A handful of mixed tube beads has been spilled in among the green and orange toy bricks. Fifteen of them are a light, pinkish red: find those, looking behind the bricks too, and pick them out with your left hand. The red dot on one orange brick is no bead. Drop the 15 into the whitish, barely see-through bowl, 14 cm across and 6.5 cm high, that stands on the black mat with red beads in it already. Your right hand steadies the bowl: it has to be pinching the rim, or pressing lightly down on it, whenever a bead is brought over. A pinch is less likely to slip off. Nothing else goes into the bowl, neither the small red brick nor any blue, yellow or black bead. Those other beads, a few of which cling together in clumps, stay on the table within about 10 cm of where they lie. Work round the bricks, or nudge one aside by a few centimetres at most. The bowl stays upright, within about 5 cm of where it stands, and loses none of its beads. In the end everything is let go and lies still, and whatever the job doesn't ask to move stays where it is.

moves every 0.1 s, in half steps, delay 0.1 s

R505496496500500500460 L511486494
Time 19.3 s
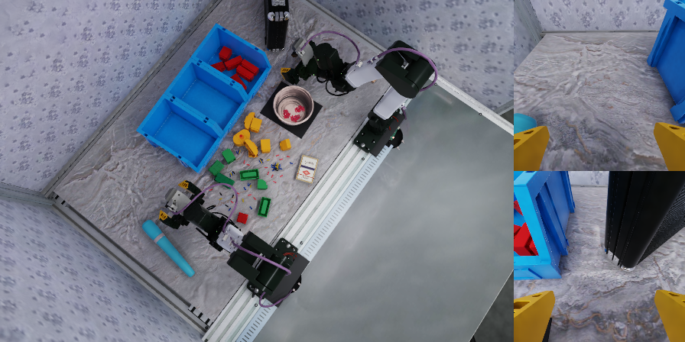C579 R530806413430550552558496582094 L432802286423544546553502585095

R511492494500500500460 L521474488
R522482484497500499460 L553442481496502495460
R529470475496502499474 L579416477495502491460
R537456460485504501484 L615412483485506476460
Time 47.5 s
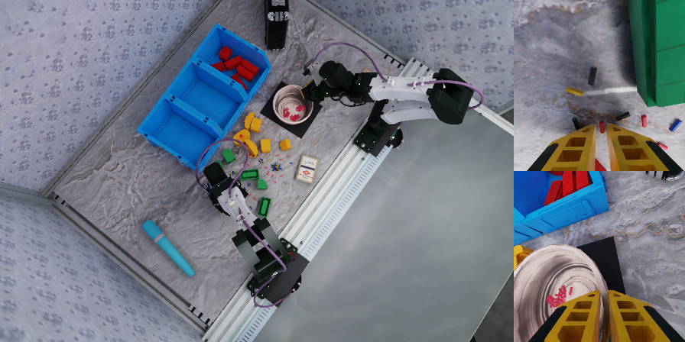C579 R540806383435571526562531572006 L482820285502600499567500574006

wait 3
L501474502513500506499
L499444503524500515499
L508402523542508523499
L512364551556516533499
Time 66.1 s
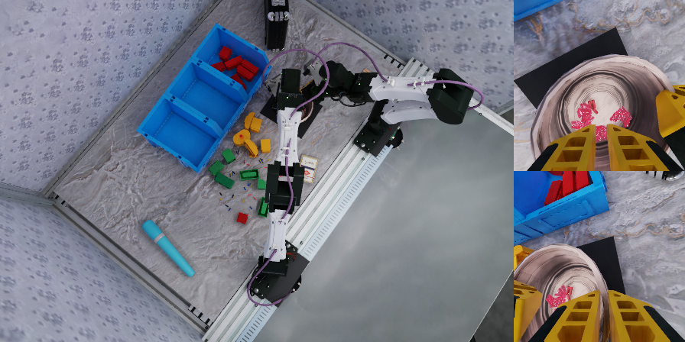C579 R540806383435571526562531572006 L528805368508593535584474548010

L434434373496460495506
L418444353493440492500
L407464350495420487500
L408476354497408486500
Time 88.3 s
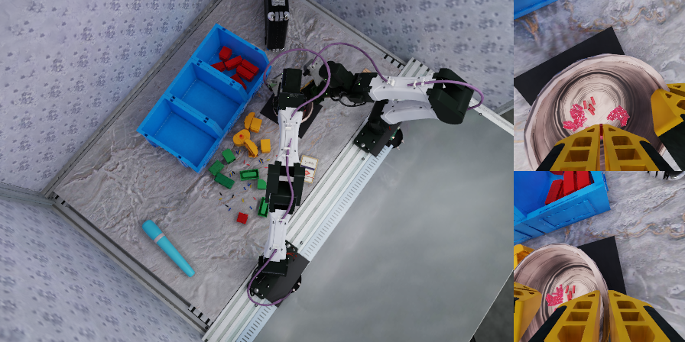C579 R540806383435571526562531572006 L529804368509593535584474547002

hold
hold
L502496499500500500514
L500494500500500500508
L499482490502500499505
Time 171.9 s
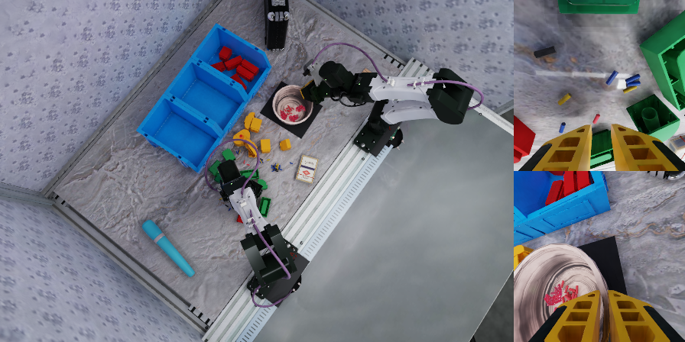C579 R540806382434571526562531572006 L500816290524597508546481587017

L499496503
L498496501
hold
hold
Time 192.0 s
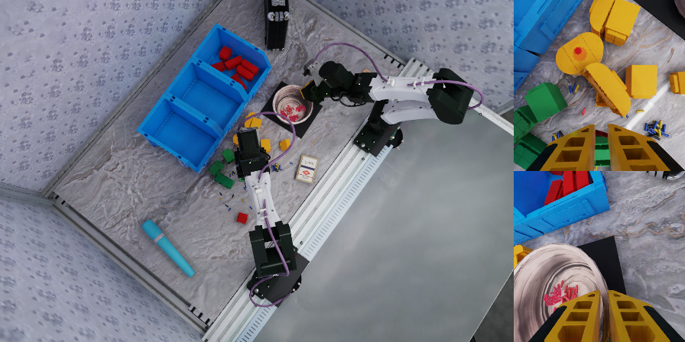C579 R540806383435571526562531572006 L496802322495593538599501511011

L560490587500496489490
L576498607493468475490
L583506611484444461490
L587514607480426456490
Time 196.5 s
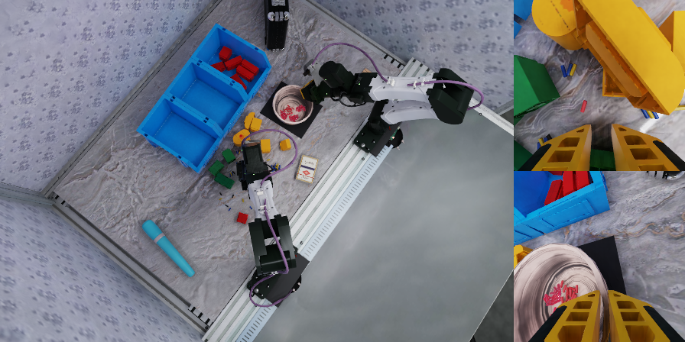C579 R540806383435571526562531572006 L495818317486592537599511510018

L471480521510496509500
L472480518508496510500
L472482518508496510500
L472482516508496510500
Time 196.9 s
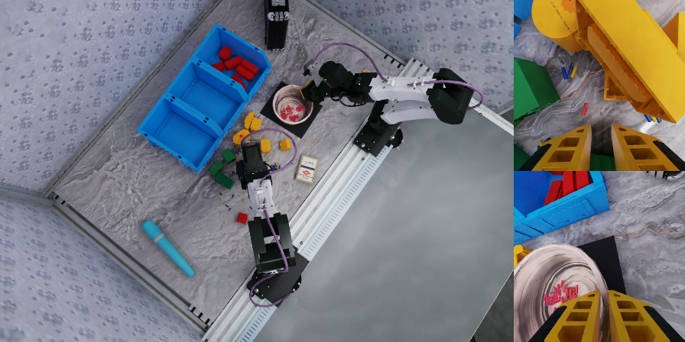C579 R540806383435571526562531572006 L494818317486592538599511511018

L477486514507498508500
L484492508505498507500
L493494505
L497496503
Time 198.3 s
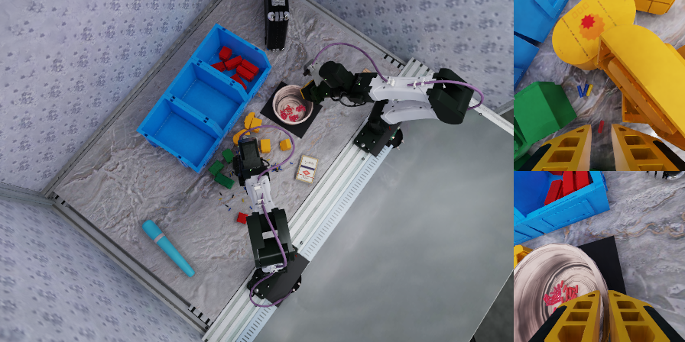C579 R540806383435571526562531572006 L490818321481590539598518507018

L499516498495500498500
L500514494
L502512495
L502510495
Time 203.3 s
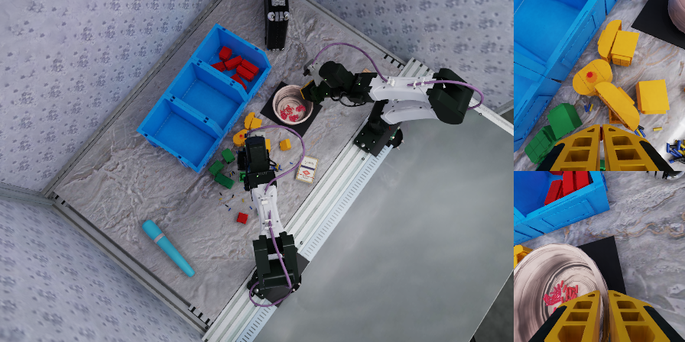C579 R540806383435571526562531572006 L495800327481580556598520504002

L582506594480466448499
L590516593468440427499
L596524585458422417499
L599536571451414415499
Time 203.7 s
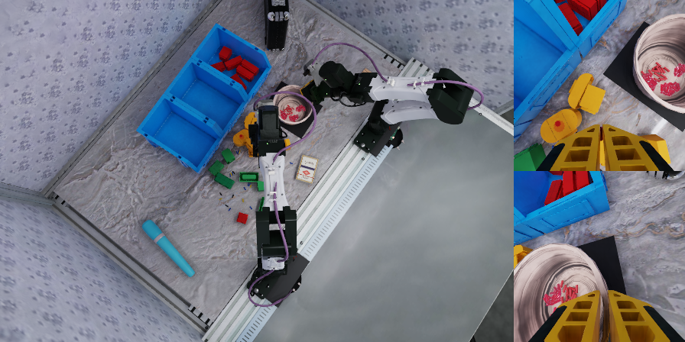C579 R540806383435571526562531572006 L506794346490583555599505511002

L594552552455432433499
L587560542462454452499
L570568524470474470499
L557568524477488483499
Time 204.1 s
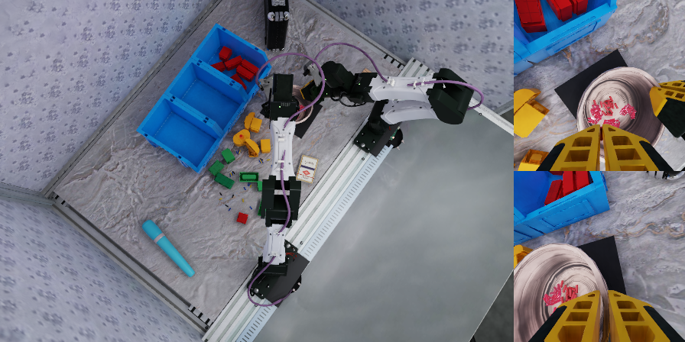C579 R540806383435571526562531572006 L522793365504589545587475541002

L536568511481492488499
L521568505482494491499
L510560492483494493499
L505550490485496495499
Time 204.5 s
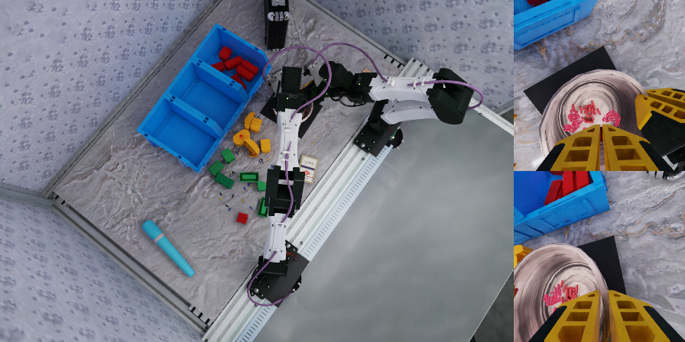C579 R540806383435571526562531572006 L527797370507590543585472544002

L504544488486496496499
L504542488486498496499
L504540488486498496499
L504542488486498496499
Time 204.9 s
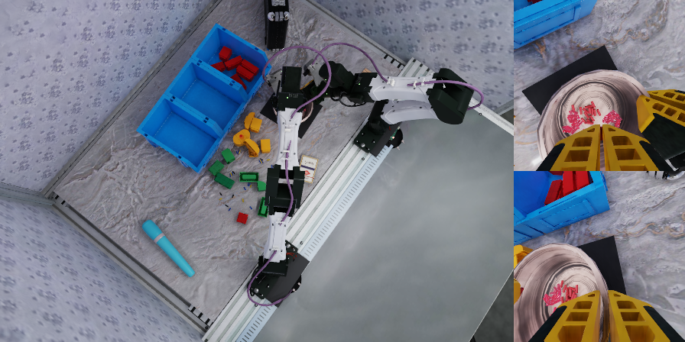C579 R540806383435571526562531572006 L528798370507591542585473545002

L504540488488498496499
L503528490490498497499
L500512494
L499504496
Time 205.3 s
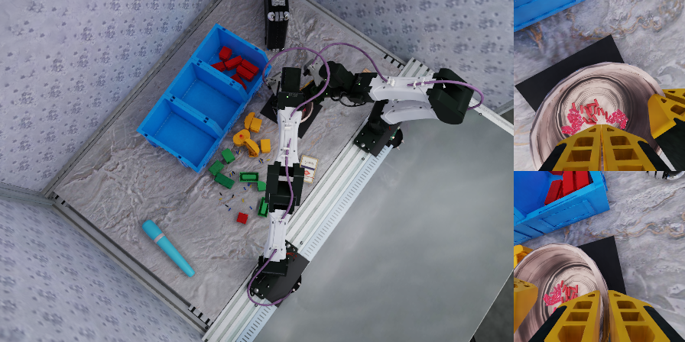C579 R540806383435571526562531572006 L528803369508593537584474547000

hold
L500500500
hold
hold
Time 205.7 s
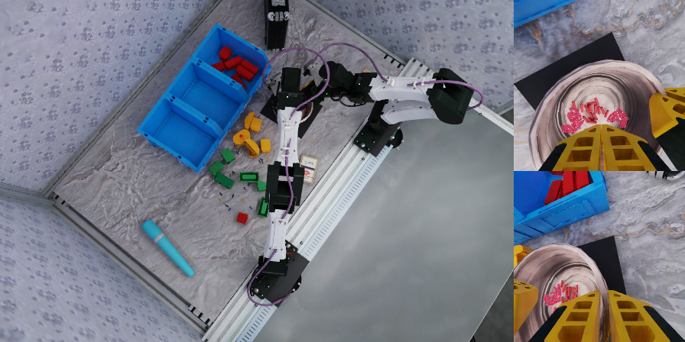C579 R540806383435571526562531572006 L528803369509593536584474547000

hold
L500498500500500500514
L500496500500500500509
L497484491500500500506
L493474481
L483452445499496503500
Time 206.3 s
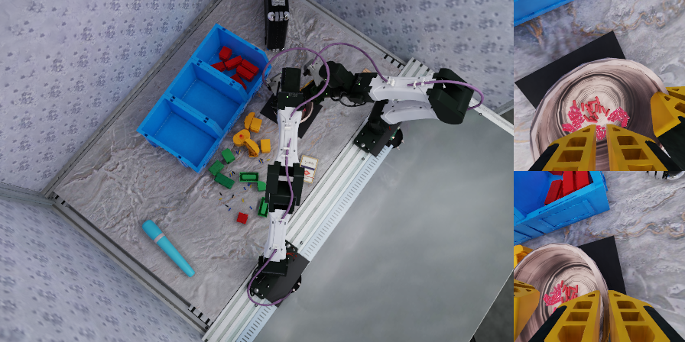C579 R540806383435571526562531572006 L528804368508593536584474548009

L470432409498492505500
L456406375494484513500
L447382368495476521500
L438392359489472529500
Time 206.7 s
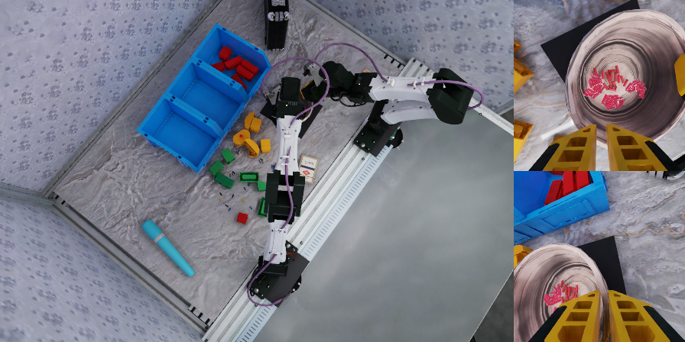C579 R540806383435571526562531572006 L526799354506595529583479552008

L428416345481468536500
L428438332477470538500
L430444325477474538500
L434444337487478530500
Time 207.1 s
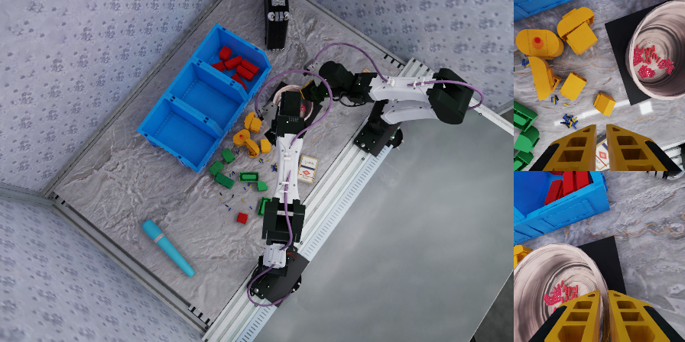C579 R540806383435571526562531572006 L519787333491597521577493563008

L437442351499482522500
L445452373505486515500
L449460393508488512500
L456472422508488510500
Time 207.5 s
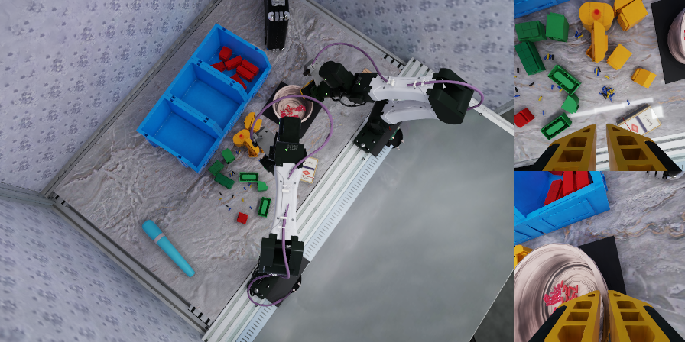C579 R540806383435571526562531572006 L514780313484597519574499568008

L460480440505488509500
L468488458503492509500
L472492469501492510500
L475492477501494510500
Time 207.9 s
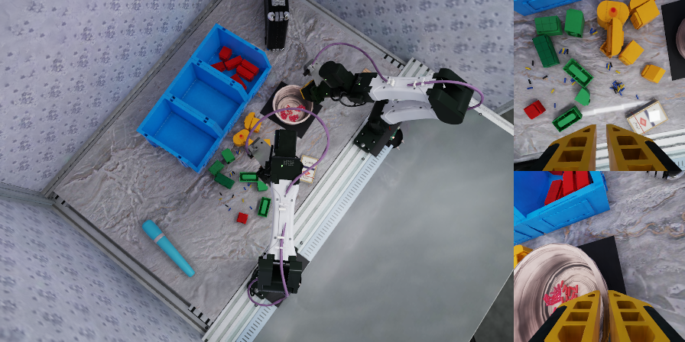C579 R540806383435571526562531572006 L511778306483596521572498570008

L476492479501494508500
L476492479501494508500
L476492479501494508500
L481492481501496508500
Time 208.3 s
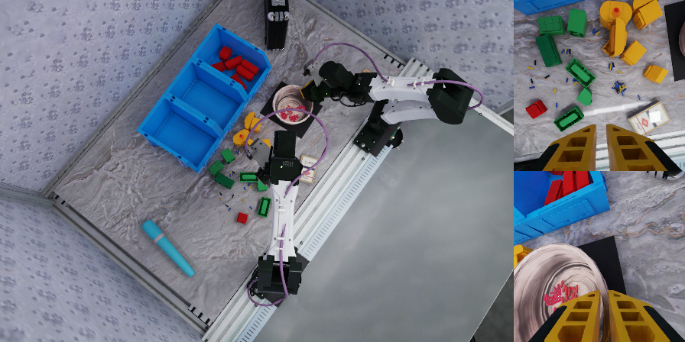C579 R540806383435571526562531572006 L510778305482596520571499571008

L487492488502498506500
L494498494
hold
hold
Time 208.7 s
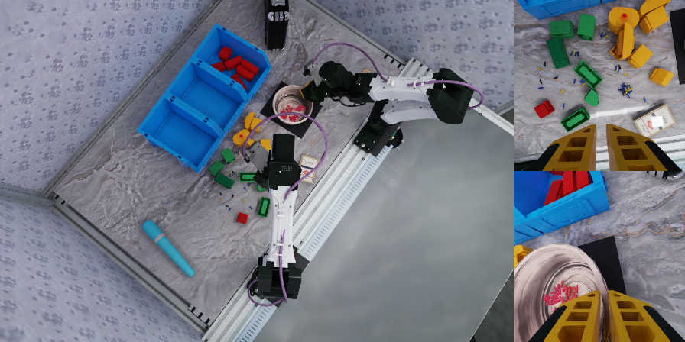C579 R540806383435571526562531572006 L508777303478595521570500572008

hold
hold
R500500500500500500524
R500500500500500500524
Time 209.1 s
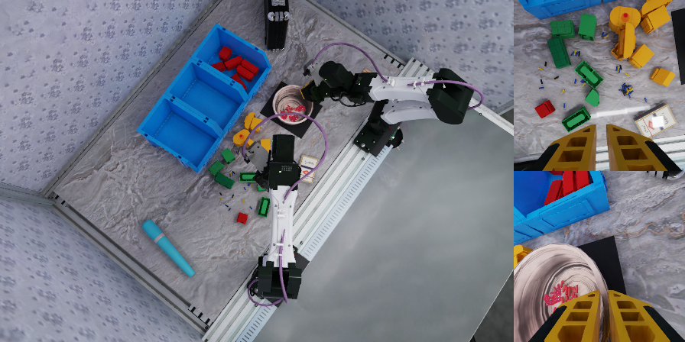C579 R540806383435571526562531572006 L508777303478595521570500572008

R500500500500500500514
hold
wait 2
R504490499
R508482497
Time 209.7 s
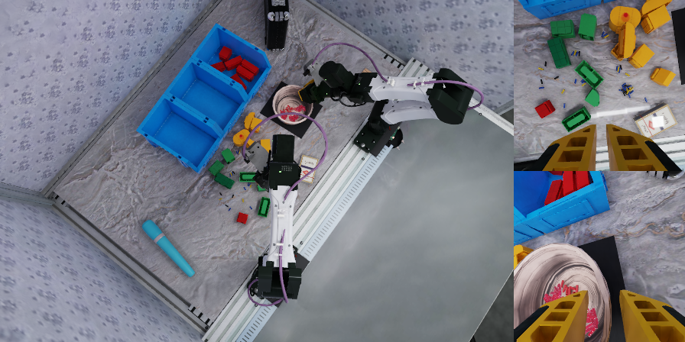C579 R540806382435571526562531572029 L508777303478595521570500572008

R516460497
R520438497
R527420499
R534414499
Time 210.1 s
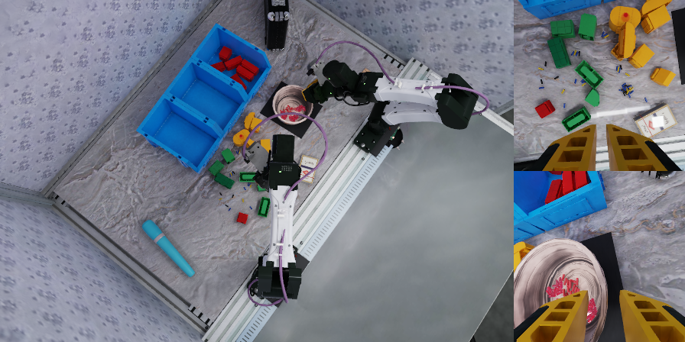C579 R543802382435572527563531571029 L508777303478595521570500572008

R534432494
R530452489497494497500
R519476487497492497500
R509486488497494499500
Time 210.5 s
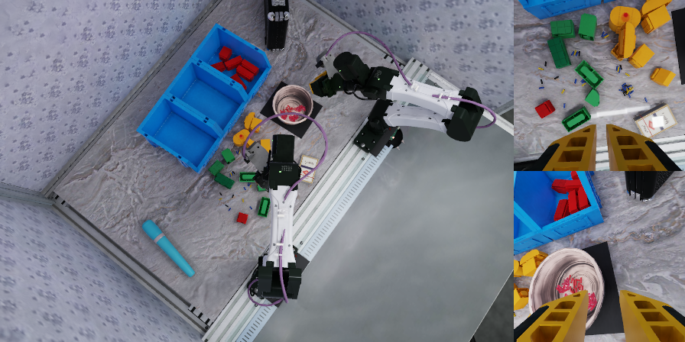C579 R548793383436571529564530570029 L508777303478595521570500572008

R500484489499494503500
R495480493499494504500
R492476496500494506500
R490476495501494508500
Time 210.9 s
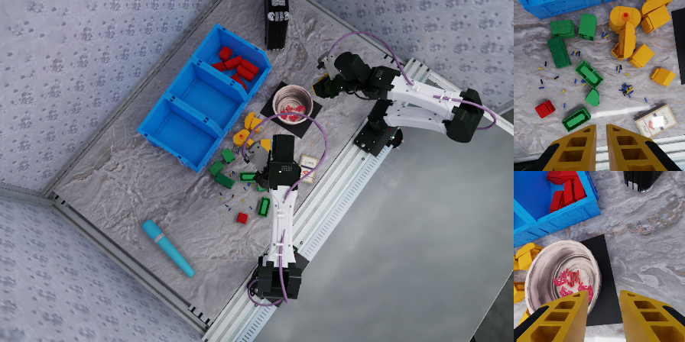C579 R550794382438573527565529570029 L508777303478595521570500572008

R490476497503496508500
R493482498502498506500
R496490499
hold
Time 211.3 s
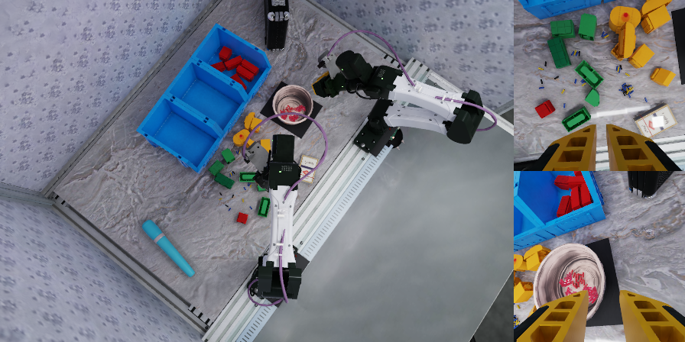C579 R549791382435571527563530571029 L508777303478595521570500572008

hold
hold
hold
hold
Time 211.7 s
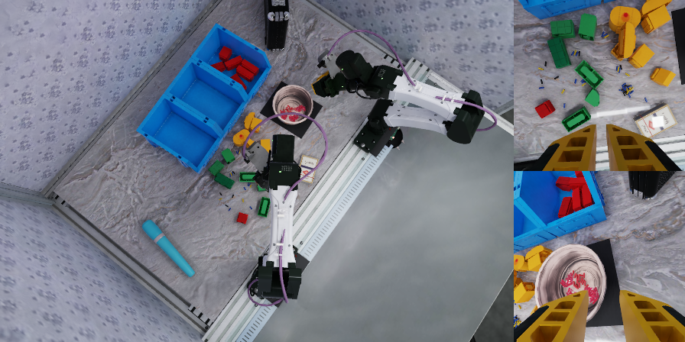C579 R549791382435571527563531572029 L508777303478595521570500572008

hold
hold
hold
hold
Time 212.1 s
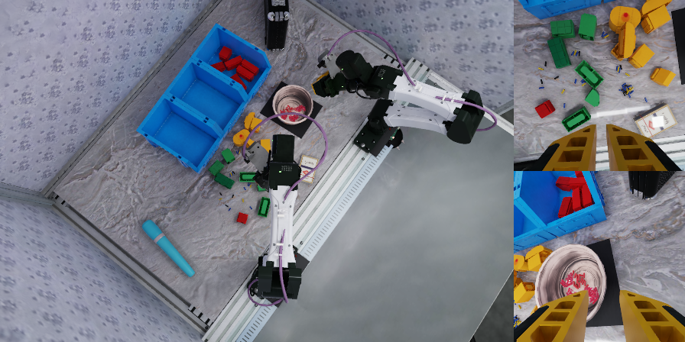C579 R549791382435571527563531572029 L508777303478595521570500572008

hold
hold
hold
hold
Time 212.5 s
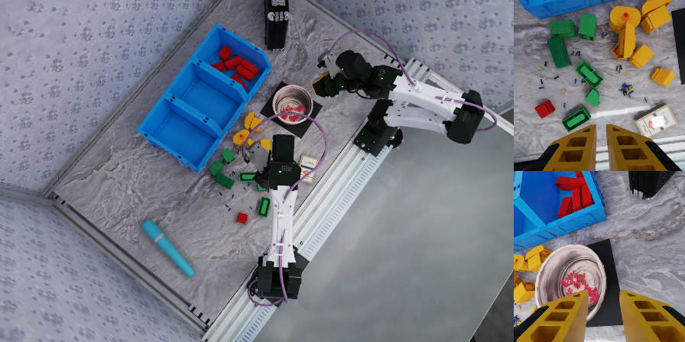C579 R549791382435571527563531572029 L508777303478595521570500572008

done
